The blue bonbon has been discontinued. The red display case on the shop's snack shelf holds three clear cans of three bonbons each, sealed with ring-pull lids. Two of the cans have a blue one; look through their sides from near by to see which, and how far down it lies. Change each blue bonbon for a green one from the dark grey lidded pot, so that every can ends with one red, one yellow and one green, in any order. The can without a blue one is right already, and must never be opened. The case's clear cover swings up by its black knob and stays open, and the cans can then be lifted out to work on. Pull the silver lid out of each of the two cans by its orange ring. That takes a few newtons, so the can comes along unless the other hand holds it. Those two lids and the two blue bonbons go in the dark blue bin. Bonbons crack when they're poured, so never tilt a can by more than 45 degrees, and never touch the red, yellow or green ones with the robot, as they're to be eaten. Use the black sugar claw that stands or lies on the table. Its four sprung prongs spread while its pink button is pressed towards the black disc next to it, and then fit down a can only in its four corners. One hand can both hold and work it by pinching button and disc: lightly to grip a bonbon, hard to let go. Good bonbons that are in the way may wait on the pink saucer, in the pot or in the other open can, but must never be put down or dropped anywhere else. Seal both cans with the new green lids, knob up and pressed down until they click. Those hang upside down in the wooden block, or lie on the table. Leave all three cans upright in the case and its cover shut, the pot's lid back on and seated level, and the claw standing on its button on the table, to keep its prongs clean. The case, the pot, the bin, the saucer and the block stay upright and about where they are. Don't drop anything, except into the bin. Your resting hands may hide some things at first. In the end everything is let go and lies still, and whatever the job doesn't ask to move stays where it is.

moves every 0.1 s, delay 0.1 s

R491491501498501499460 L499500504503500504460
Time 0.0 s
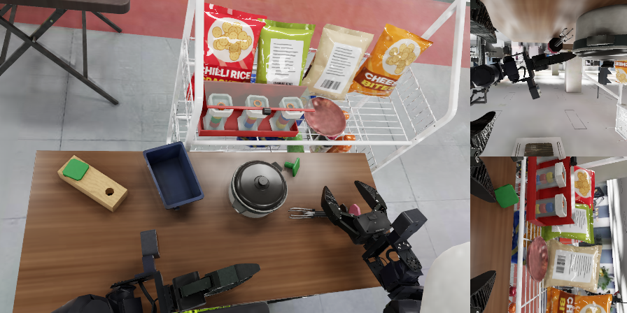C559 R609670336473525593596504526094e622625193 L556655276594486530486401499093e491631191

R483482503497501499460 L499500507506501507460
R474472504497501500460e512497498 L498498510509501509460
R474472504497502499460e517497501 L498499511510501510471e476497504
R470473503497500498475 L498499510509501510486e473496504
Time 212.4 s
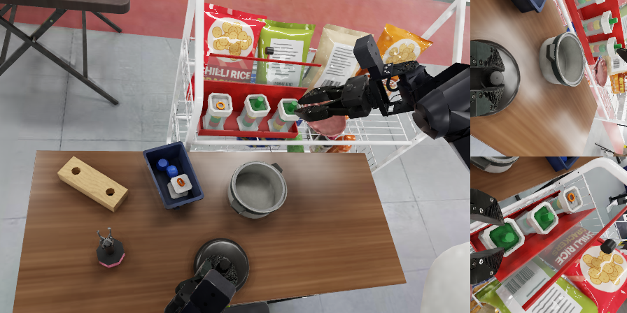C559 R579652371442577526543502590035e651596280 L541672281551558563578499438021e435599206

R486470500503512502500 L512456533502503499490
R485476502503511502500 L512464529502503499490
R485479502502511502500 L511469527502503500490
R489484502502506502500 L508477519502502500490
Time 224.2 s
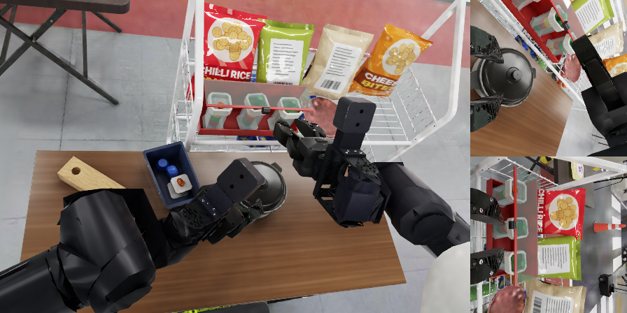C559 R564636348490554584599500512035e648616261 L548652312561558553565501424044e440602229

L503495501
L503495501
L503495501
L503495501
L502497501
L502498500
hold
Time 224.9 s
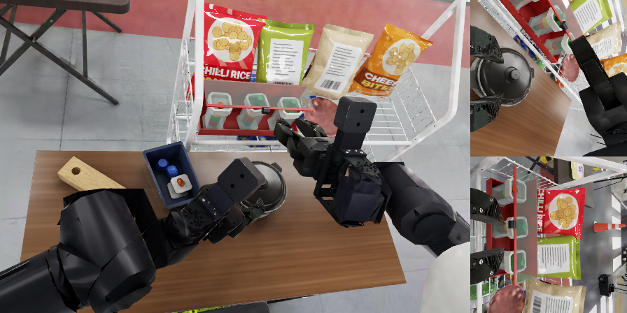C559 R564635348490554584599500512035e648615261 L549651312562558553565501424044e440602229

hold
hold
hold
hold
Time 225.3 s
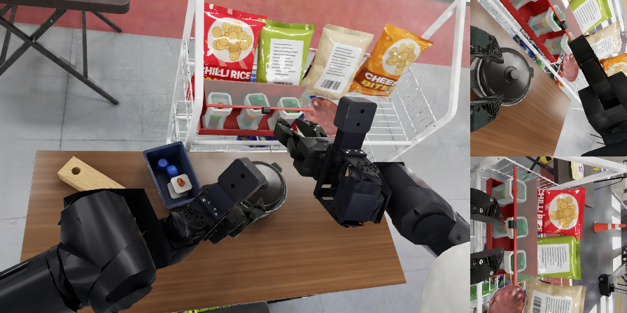C559 R564635348490554584599500512035e648615261 L549651312562558553565501424044e440602229

hold
hold
hold
hold
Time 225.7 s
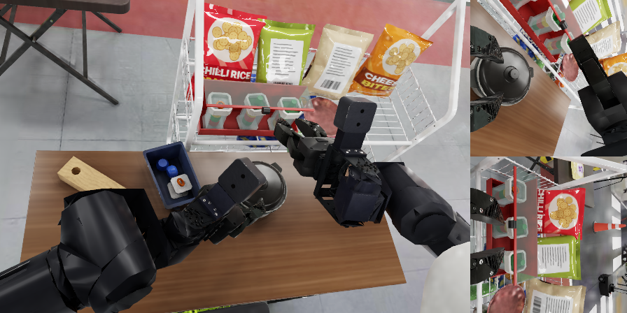C559 R564635348490554584599500512035e648615261 L549651312562558553565500424044e440602229

hold
hold
hold
hold
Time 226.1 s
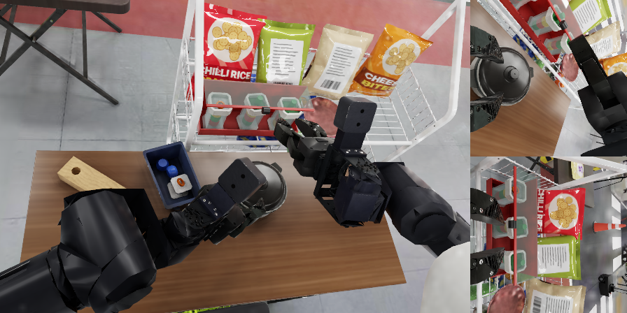C559 R564635348490554584599500512035e648615261 L549651312562557553565500424044e440602229

done
